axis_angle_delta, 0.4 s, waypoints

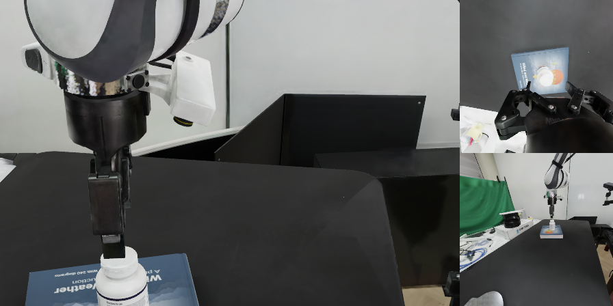R 561 -155 178, 0 0 -100, -25 97 0, 84. Camera 366 338 535, 14 -88 -45, -99 -15 0

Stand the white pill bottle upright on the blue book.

position: 0.1 0.0 0.3; rotation: 0.65 -0.65 0.40 0.2; gripper: 8.4
